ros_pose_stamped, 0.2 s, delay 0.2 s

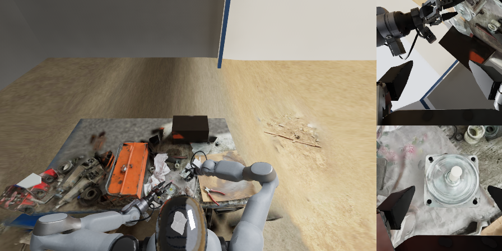R 542 2 64, 27 50 -82, 88 -47 0, 98. L 411 124 204, 76 -63 -16, 40 65 -65, 82. Camera -95 -19 1244, 71 1 -71, 1 -100 0
right_pose: {position: {x: 0.5422, y: 0.0019, z: 0.0636}, orientation: {x: -0.819, y: -0.491, z: -0.257, w: 0.151}}
right_gripper: {position: 0.0984}
left_pose: {position: {x: 0.4109, y: 0.1238, z: 0.2038}, orientation: {x: -0.013, y: 0.761, z: -0.420, w: 0.494}}
left_gripper: {position: 0.0822}

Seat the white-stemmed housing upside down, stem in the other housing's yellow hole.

right_pose: {position: {x: 0.5476, y: 0.0092, z: 0.0494}, orientation: {x: -0.819, y: -0.490, z: -0.258, w: 0.151}}
left_pose: {position: {x: 0.4110, y: 0.1236, z: 0.2037}, orientation: {x: -0.013, y: 0.762, z: -0.420, w: 0.493}}
left_gripper: {position: 0.0810}
